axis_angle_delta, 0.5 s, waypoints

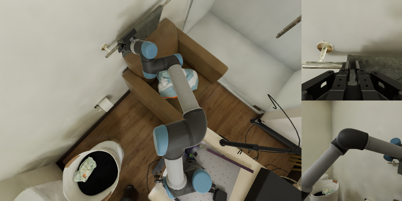R 845 -408 332, 81 -11 -57, -14 -99 0, 10. Camera 389 -60 1102, 13 -18 -98, -82 -57 0

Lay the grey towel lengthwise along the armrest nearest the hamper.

position: 0.1 -0.1 -0.1; rotation: -0.50 -0.06 -0.86 0.1; gripper: 0.0
